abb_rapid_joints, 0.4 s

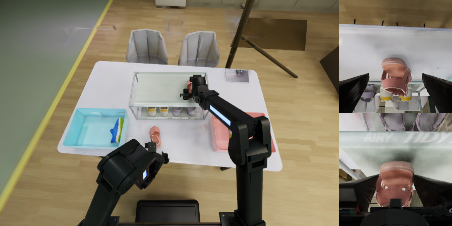R joints 14 135 105 -15 11 9, 599 -154 214, 65 -3 -76, 3 100 -1, 59. L joints -39 135 34 49 -25 -29, 300 82 60, 64 -3 -77, 5 100 0, 83. Camera 151 -1 859, 45 -1 -89, -2 -100 0
T_ROB_R: MoveAbsJ [13.8,135.1,104.5,-15.2,11.4,9.0], vmax, fine, tool0;
T_ROB_R: g_MoveTo 58.8;
T_ROB_L: MoveAbsJ [-38.8,135.0,34.3,48.7,-24.8,-28.6], vmax, fine, tool0;
T_ROB_L: g_MoveTo 82.9;

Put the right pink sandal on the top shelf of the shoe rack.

T_ROB_R: MoveAbsJ [14.1,132.7,100.3,-13.4,11.6,9.3], vmax, fine, tool0;
T_ROB_R: g_MoveTo 83.3;
T_ROB_L: MoveAbsJ [-37.6,142.8,43.3,50.4,-28.4,-29.7], vmax, fine, tool0;
T_ROB_L: g_MoveTo 83.8;
